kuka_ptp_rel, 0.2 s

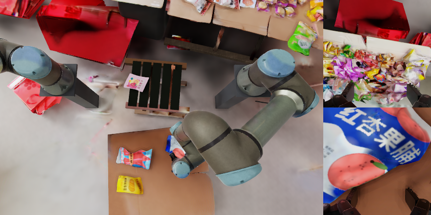R joints 216 -22 108 -177 -91 6, -409 -121 164, 0 0 -100, -86 -51 0, 80. L joints 71 -128 111 -104 -83 -15, 374 510 930, 51 -2 -86, 1 100 -2, 87. Camera -304 -23 1426, 18 -1 -98, 0 -100 1

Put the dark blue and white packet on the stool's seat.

R: PTP_REL {A1 -0.25, A2 0.01, A3 0.08, A4 0.01, A5 0.08, A6 0.59}
R: GRIP(80.2)
L: GRIP(87.6)
